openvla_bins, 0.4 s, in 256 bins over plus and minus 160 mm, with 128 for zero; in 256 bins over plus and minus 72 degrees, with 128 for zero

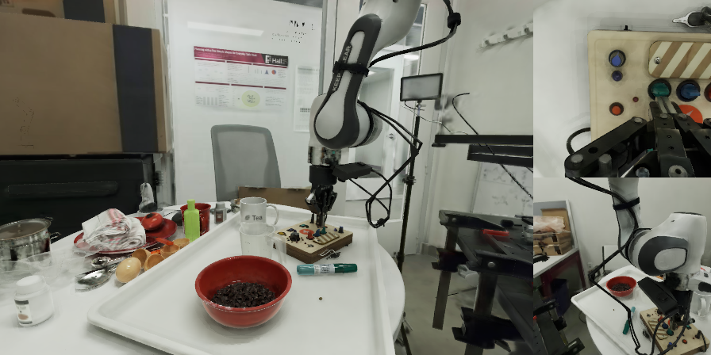R 151 129 725, -1 99 17, -72 11 -68, 0. Camera 312, 1 -98 -17

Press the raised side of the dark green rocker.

110 122 144 127 130 129 0
